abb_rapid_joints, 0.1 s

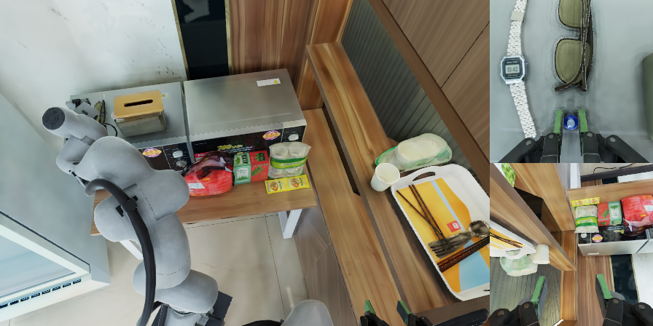R joints -59 -74 -19 -128 33 64 112, 102 -271 618, 70 25 -67, -37 93 -4, 57. L joints 7 12 55 -113 -36 142 48, 377 793 309, 39 27 -88, 60 -80 2, 17. Camera -88 -41 1331, 48 20 -85, 39 -92 0
T_ROB_R: MoveAbsJ [-58.7,-74.3,-18.8,-128.2,33.1,64.5,111.6], vmax, fine, tool0;
T_ROB_R: g_MoveTo 56.7;
T_ROB_L: MoveAbsJ [6.7,12.4,55.2,-112.7,-36.1,141.6,48.2], vmax, fine, tool0;
T_ROB_L: g_MoveTo 16.7;

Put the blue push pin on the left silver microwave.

T_ROB_R: g_MoveTo 56.4;
T_ROB_L: MoveAbsJ [7.1,13.2,54.9,-112.6,-37.1,143.3,49.1], vmax, fine, tool0;
T_ROB_L: g_MoveTo 32.6;
